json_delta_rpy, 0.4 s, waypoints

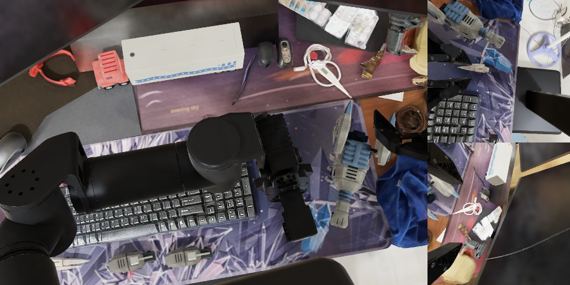R 373 -327 201, 78 24 -58, 29 -96 -1, 108. L 247 -117 91, -19 -15 -97, -11 98 -14, 29. Camera 167 36 1088, 19 -3 -98, -17 -99 0

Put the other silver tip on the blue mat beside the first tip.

{"left": {"position": {"x": -14.7, "y": 141.5, "z": 13.0}, "rotation": {"roll": 2.1, "pitch": 0.3, "yaw": 22.2}}}
